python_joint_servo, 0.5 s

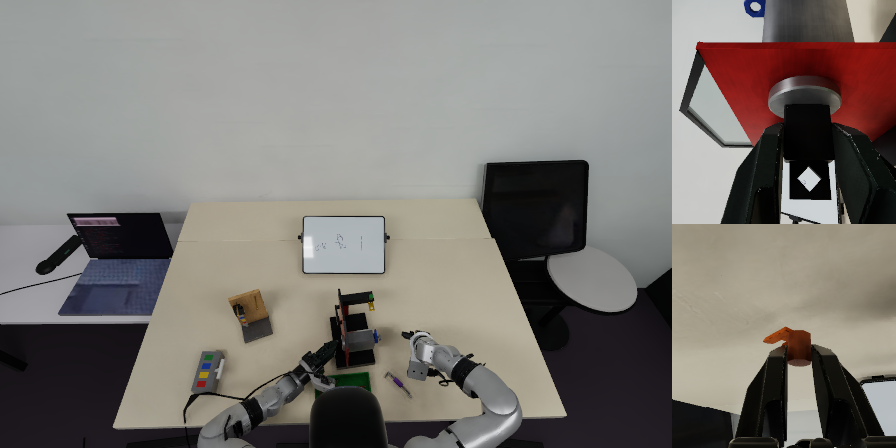R joints -76 -84 84 -10 -44 -18 46, 327 -228 60, 48 -11 -87, 27 96 3, 14. L joints -41 52 -66 -8 35 4 23, 309 12 99, 62 -78 0, 0 -1 -100, 26. Camera -55 12 1009, 67 -2 -75, -5 -100 -2
right.servo_j([-1.322, -1.459, 1.474, -0.174, -0.774, -0.321, 0.804])
right.gripper.move(0.014)
left.servo_j([-0.722, 0.910, -1.158, -0.144, 0.605, 0.076, 0.405])
left.gripper.move(0.026)

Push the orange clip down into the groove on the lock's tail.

right.servo_j([-1.394, -1.405, 1.430, 0.605, 0.017, -1.082, 0.671])
right.gripper.move(0.000)
left.gripper.move(0.000)
